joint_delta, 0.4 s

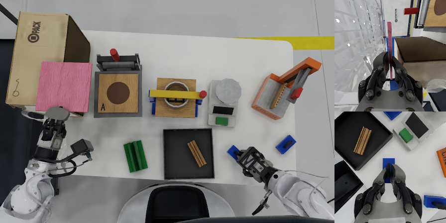R joints -94 -40 72 -108 -64 -14 16, 284 -220 78, 51 50 -70, 70 -72 0, 8. L joints 97 -35 -85 -106 138 23 -5, 433 342 273, 97 -26 -4, -4 1 -100, 6. Camera 300 40 983, 17 0 -99, -3 -100 0

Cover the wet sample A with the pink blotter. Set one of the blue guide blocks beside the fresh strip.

R500500500500500500500492 L433430593466586431427496
